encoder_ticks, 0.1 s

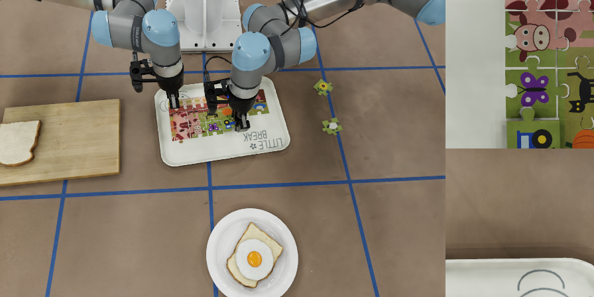R joints 20 -58 98 -88 103 160, 332 -104 17, 0 -1 -100, -99 -10 0, 0. L joints -28 -131 -87 -95 -108 12, 407 80 22, 0 -1 -100, -99 -11 0, 45. Camera 852 -40 828, -41 8 -91, 8 100 5
2280,1391,3163,1050,3216,3867,0,1735,563,1057,965,814,2186,45

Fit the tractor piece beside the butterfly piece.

2280,1391,3163,1050,3216,3867,0,1736,563,1062,961,814,2185,35
